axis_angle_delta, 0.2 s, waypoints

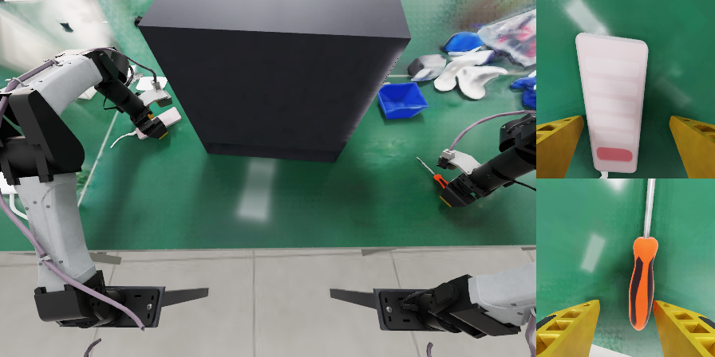R 273 -506 23, -4 2 -100, 51 -86 -4, 56. L 517 376 17, 12 -19 -97, -76 -65 3, 93. Camera 53 -1 563, 44 1 -90, 1 -100 -1

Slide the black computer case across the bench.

right position: 0.9 0.6 4.7; rotation: 0.24 -0.94 0.25 4.1; gripper: 5.1
left position: 1.1 -0.6 4.6; rotation: -0.70 -0.71 -0.10 4.7; gripper: 8.8
